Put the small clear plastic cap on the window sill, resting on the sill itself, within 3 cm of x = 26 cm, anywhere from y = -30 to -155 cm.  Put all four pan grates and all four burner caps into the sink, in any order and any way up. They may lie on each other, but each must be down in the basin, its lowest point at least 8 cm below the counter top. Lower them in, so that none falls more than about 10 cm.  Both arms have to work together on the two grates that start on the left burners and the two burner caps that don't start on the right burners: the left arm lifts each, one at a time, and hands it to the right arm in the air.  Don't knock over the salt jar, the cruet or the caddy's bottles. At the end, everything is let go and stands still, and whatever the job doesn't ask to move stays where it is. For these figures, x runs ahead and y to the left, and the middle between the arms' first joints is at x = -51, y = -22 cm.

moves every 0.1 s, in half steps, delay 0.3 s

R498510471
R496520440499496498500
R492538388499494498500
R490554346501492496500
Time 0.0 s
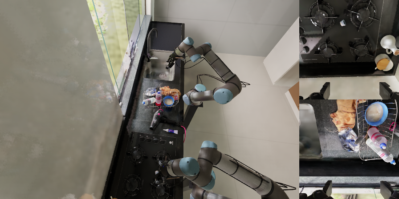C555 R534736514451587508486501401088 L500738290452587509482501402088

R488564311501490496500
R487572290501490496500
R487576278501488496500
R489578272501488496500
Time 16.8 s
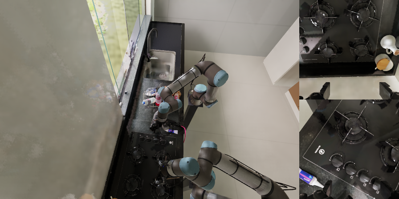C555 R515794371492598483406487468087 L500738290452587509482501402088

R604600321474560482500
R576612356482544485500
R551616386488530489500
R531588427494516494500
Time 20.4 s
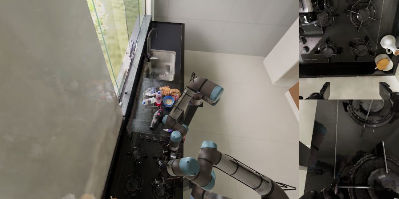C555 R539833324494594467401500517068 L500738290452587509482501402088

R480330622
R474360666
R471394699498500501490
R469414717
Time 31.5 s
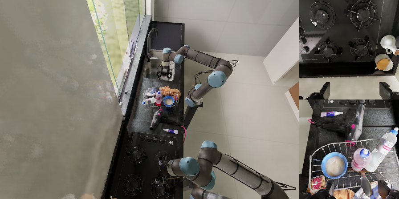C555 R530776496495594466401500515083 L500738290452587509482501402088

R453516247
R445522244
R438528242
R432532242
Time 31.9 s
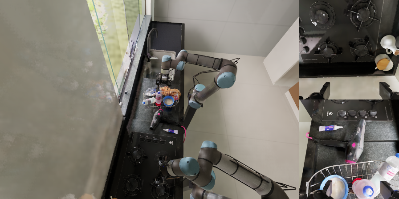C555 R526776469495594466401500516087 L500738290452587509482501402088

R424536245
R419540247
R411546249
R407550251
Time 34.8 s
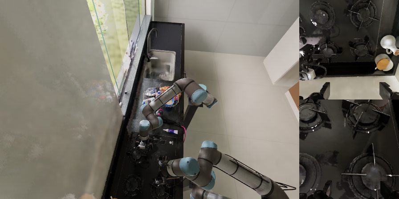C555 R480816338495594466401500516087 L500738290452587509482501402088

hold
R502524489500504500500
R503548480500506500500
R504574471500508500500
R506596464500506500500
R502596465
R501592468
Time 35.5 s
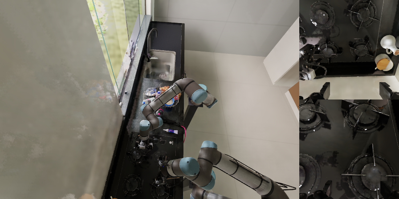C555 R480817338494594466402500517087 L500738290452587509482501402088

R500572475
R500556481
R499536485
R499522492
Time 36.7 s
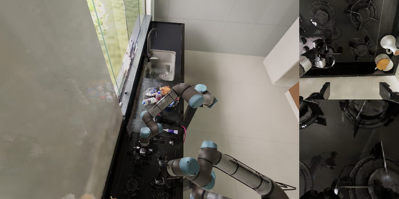C555 R480833332493594467402500520068 L500738290452587509482501402088

R502396499
R502344499
R511314530
R524302562
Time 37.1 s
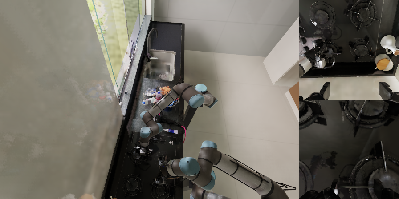C555 R480833332493594467402500520068 L500738290452587509482501402088

R546326611
R561358654
R576390683498498501490
R584410701
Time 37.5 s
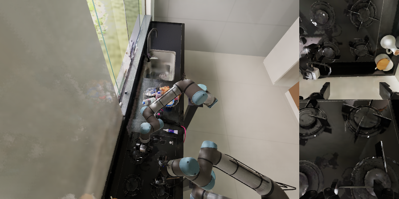C555 R482813334494594467402500519068 L500738290452587509482501402088

R588424711
R591430716496498501490
R591434714
R590438712496498501490
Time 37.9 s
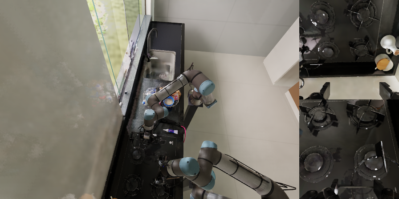C555 R489799351494594467402501519068 L500738290452587509482501402088

R581446686
R570454662
R548468612
R532478572
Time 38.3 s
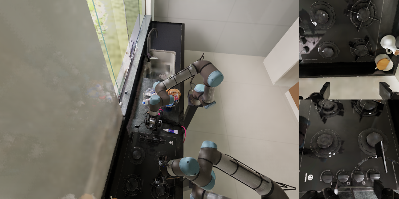C555 R501790380494594466402501518068 L500738290452587509482501402088

R516486539
R507490521
R503494509
R502494506
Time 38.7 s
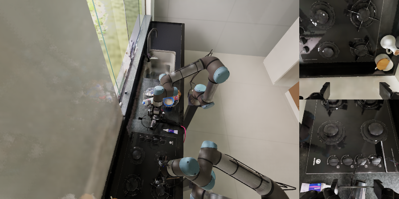C555 R508786395494594465402501518068 L500738290452587509482501402088

R501496502
hold
hold
hold
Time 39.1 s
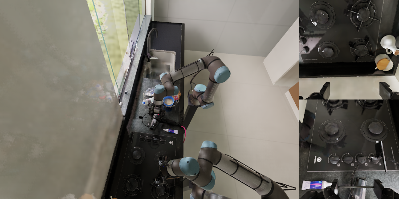C555 R508785397494593465402501518068 L500738290452587509482501402088

hold
R507490527
R517478553
R534458602
R548442642
R558432675
R563428696
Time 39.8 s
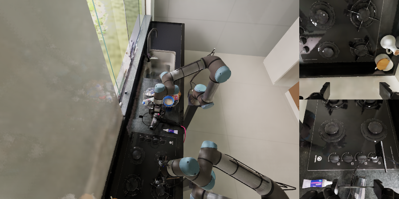C555 R509784400494593465402500518068 L500738290452587509482501402088

R563432709
R562438718500498500490
R558446723
R555454727
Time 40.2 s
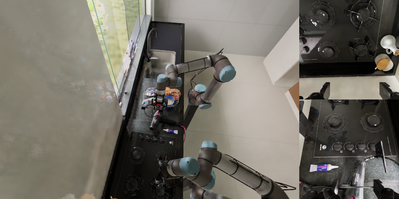C555 R515776419494593465402500518068 L500738290452587509482501402088

R550464731
R546472732
R541480734500498500490
R536486738
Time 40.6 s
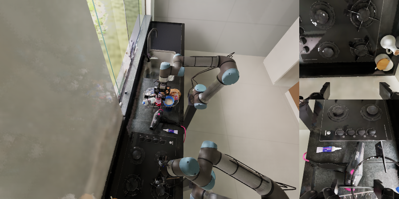C555 R521770443494593465402500517068 L500738290452587509482501402088

R532494739
R528500740502498499490
R526508741
R526514741
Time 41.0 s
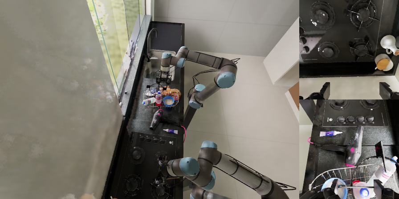C555 R525767471494593465401500517068 L500738290452587509482501402088

R528522740
R529530738
R533540737500498500490
R535548736
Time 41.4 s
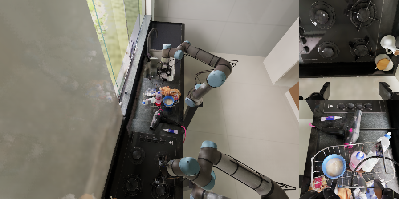C555 R529767504494594466401500516068 L500738290452587509482501402088

R536560733
R537568731
R540580728
R541590723
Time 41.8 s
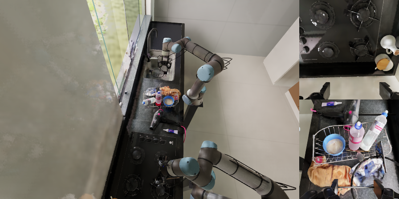C555 R531770528494594466401500516068 L500738290452587509482501402088

R544600720
R545608715
R546622707
R546632700
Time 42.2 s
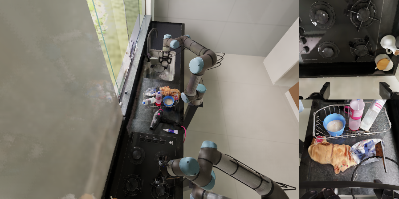C555 R536780559494594466401500515068 L500738290452587509482501402088

R544652684
R541668670
R534688643
R528704622
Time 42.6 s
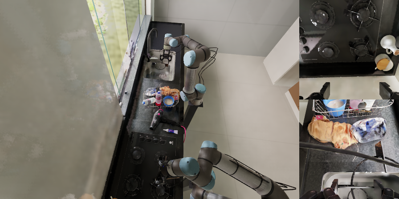C555 R541794584494594466401500515068 L500738290452587509482501402088

R521720590
R516730564
R511738536
R507742519
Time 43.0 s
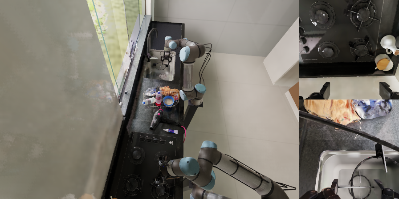C555 R545815603494594466401499515068 L500738290452587509482501402088

R505744507
R504746501
R504728499
R503710497
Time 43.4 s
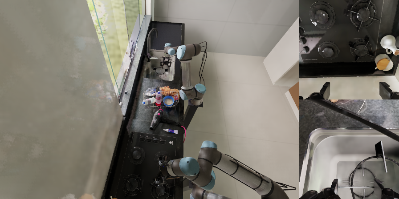C555 R547843609494594466401499515068 L500738290452587509482501402088

R502674495
R502644495
R502600495499498498514
R501564497499498498513
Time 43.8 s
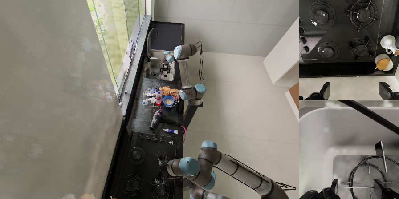C555 R547870610494594466401499515068 L500738290452587509482501402088

R501536497500498500513
R499518498500500500513
R499510498500500500513
R499506498
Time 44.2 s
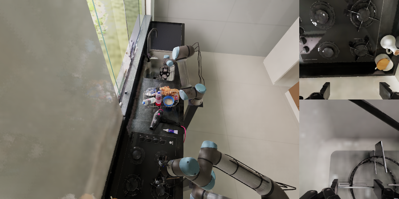C555 R547883609495594466401500515068 L500738290452587509482501402088

R501506496
R501504497
hold
hold
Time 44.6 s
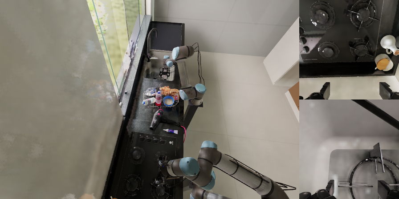C555 R547885609495594466401500515081 L500738290452587509482501402088

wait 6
R500464506
R501428515
R491368512
R484320508
R467286484
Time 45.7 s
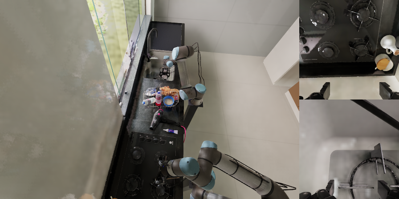C555 R547885609495594466401500515081 L500738290452587509482501402088

R450268460
R442266427
R440268402
R448278372
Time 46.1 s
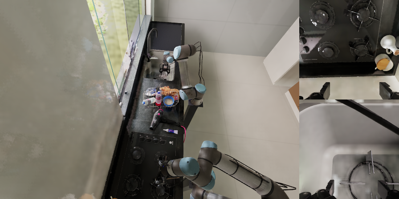C555 R546866609495594466401500515081 L500738290452587509482501402088

R457288350
R467300329
R475310316
R482320305
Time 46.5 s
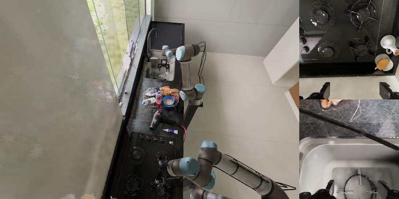C555 R539838599495594466401500515081 L500738290452587509482501402088

R485328297
R489336290
R490342285
R491354276502500499500
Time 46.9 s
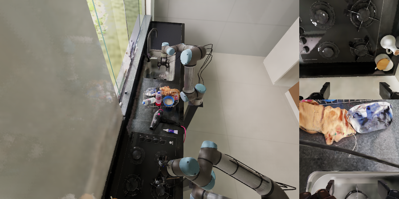C555 R535815578495594466401500515081 L500738290452587509482501402088

R489364272
R489380264504500501500
R488392258506500500500
R486410252508500499500
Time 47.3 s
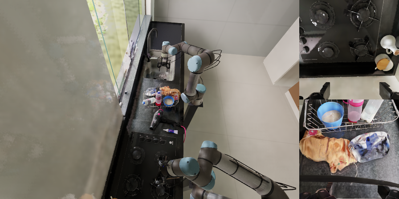C555 R534796553495594466401500515081 L500738290452587509482501402088

R486424246508500499500
R485444255508500499500
R487460265508500499500
R485476278508500499507
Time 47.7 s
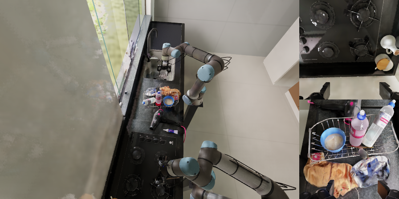C555 R532782524495595468401500515081 L500738290452587509482501402088

R483486290510500499507
R473496280510500499507
R465504270510500499507
R452512258508500499500
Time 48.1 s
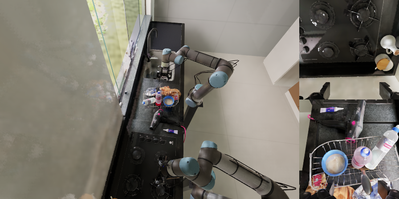C555 R530777495496596472401500515081 L500738290452587509482501402088

R443520251508500499500
R432528248506500500500
R421534248506500500500
R412540251
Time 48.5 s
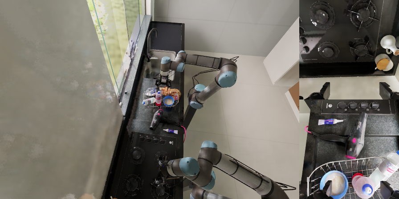C555 R526776472497597475401501515087 L500738290452587509482501402088

R404546254
R395552257
R388558262
R382562264
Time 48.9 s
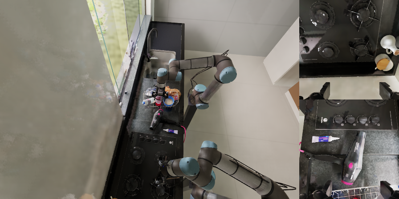C555 R516781439497598478401501515087 L500738290452587509482501402088

R379566267
R377568268
R376568270
R376570270
